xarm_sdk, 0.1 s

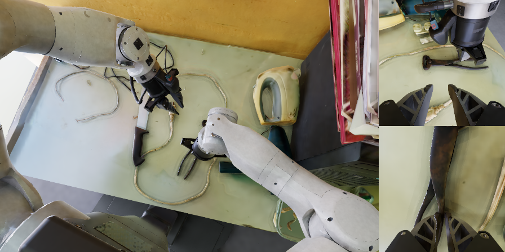R 288 -42 16, -17 14 -98, 15 -97 -17, 7. L 383 70 135, -15 -57 -81, -99 10 11, 23. Camera 174 -69 842, 24 11 -97, 42 -91 0
right.set_servo_cartesian([287.9, -41.9, 16.0, -170.2, 8.0, 10.4])
right.set_gripper_position(71)
left.set_servo_cartesian([382.6, 70.4, 135.5, 172.5, -35.1, -91.5])
left.set_gripper_position(235)

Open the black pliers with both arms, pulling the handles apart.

right.set_servo_cartesian([287.8, -42.0, 16.0, -170.2, 8.0, 10.3])
right.set_gripper_position(0)
left.set_servo_cartesian([358.7, 73.9, 125.8, 168.6, -33.6, -80.8])
left.set_gripper_position(224)
